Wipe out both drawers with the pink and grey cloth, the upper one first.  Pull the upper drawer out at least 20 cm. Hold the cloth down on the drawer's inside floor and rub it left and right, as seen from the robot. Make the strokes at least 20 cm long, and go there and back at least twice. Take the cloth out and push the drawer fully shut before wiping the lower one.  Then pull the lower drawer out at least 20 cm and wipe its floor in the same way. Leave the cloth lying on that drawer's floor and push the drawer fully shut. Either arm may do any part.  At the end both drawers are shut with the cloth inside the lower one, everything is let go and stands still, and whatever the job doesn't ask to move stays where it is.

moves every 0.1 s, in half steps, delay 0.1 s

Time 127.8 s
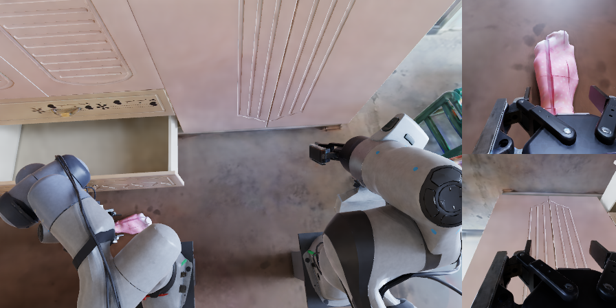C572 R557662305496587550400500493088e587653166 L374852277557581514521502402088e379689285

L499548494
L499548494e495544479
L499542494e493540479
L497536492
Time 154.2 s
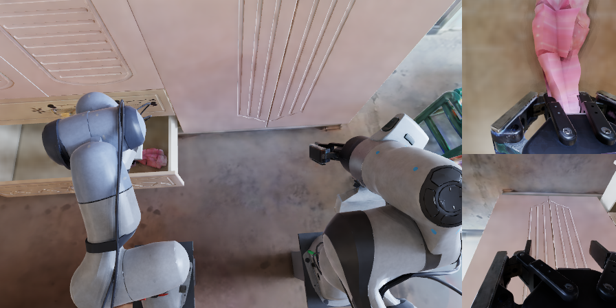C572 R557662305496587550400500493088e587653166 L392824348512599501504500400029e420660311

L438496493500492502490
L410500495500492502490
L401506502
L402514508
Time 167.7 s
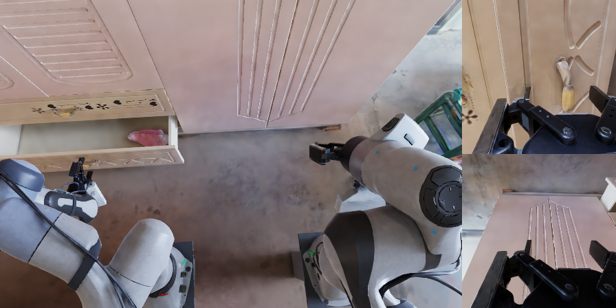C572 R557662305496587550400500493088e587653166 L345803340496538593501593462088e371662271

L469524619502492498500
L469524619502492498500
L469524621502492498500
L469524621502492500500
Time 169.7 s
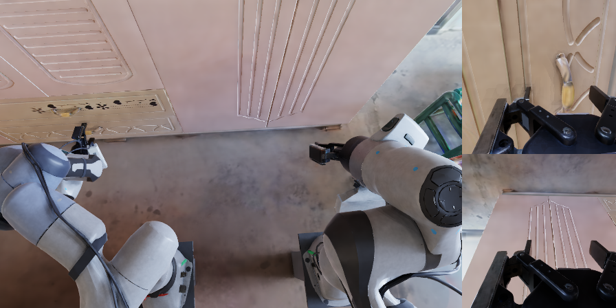C572 R557662305496587550400500493088e587653166 L341804377497538593501593462088e377671284

L482522526500492498500
L482522526500492498500
L482518526502494500500
L484510528
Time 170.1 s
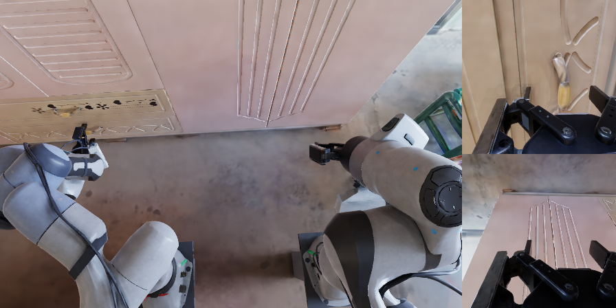C572 R557662305496587550400500493088e587653166 L341806377495539592503592462088e378672285

L482502528
L500500500500500500500
L500500500
hold
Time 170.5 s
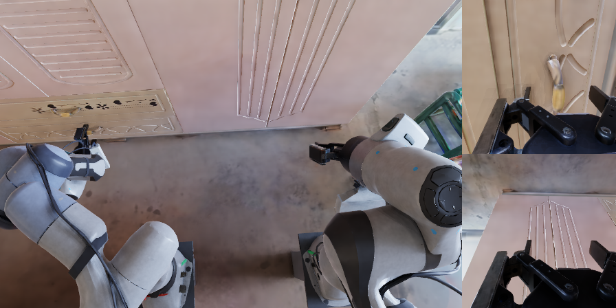C572 R557662305496587550400500493088e587653166 L342808377495539592504592461088e378674285

hold
L496496499
L494494501
L494494501
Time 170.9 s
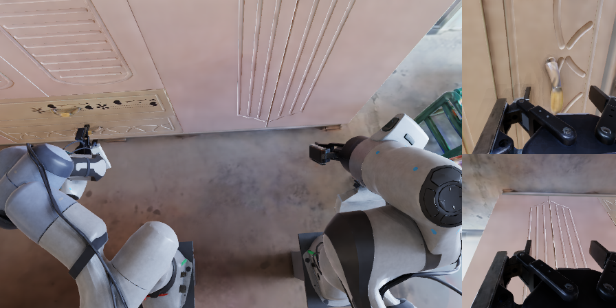C572 R557662305496587550400500493088e587653166 L343808377495539592504592461088e378674285

L494490483
L495486465
L497476437
L500464411
L504456412
L510434402
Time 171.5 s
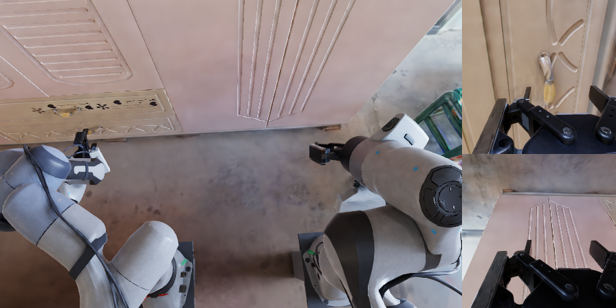C572 R557662305496587550400500493088e587653166 L341809371494540591506592460088e377672283

L516418399504504503500
L523404394504506503500
L526396389504508503500
L526414417501508504500
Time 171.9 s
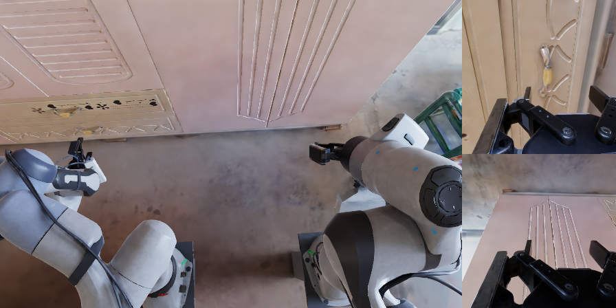C572 R557662305496587550400500493088e587653166 L341802359493540591507592461088e374663278

L524436445501506504500
L524456471503508505500
L524472487503508505500
L521480491503508505500
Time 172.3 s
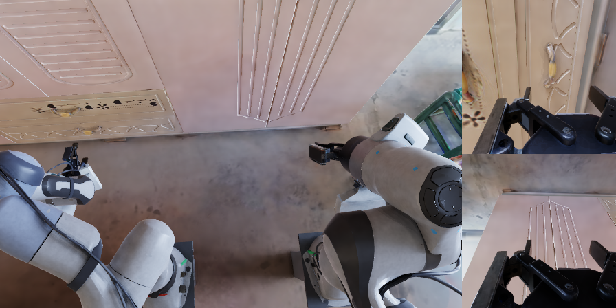C572 R557662305496587550400500493088e587653166 L341795351492540591507591460088e374655274

L519482491503508505500
L514482490504506503500
L507484491
L499488492
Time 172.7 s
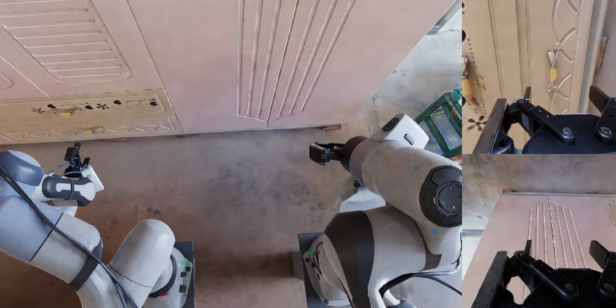C572 R557662305496587550400500493088e587653166 L344794351495539592504592461088e374654273

L499492496
hold
hold
L500504502
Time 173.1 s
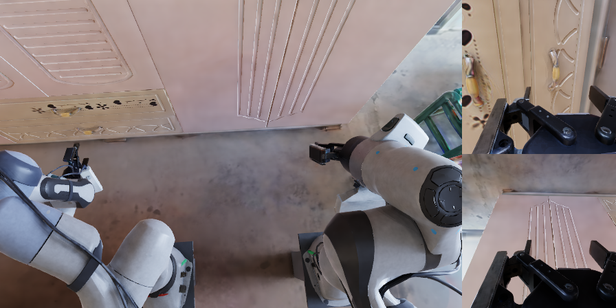C572 R557662305496587550400500493088e587653166 L344792350495539592504592462088e374652273

L500504502
L500504502
L500504502
L500504502
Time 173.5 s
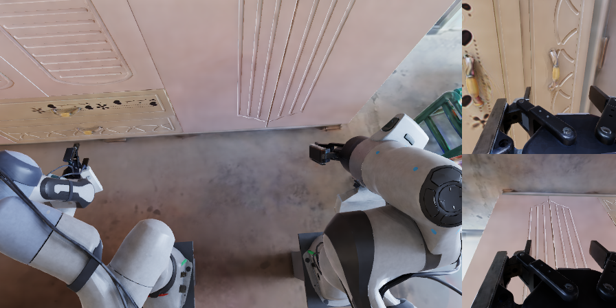C572 R557662305496587550400500493088e587653166 L344792350495539592504592462088e374652273

L500504502
L500504502
L500504502
L498504502
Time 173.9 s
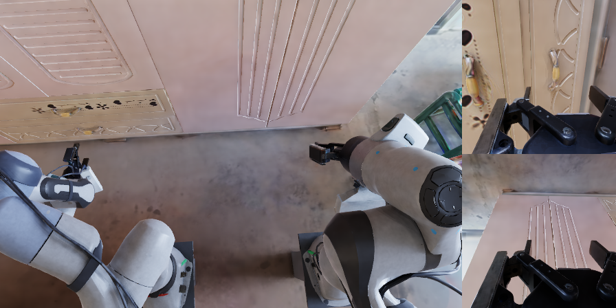C572 R557662305496587550400500493088e587653166 L344792350495539592504592462088e374652273

L498504502
L500504502
L498504502
L498504502
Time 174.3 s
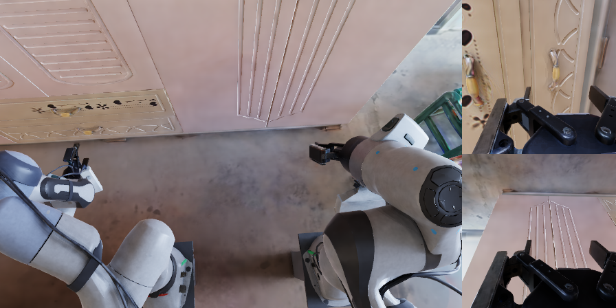C572 R557662305496587550400500493088e587653166 L344792350495539592504592462088e374652273

L498504502
L498504502
L498504502
L498502502
L496502501
done
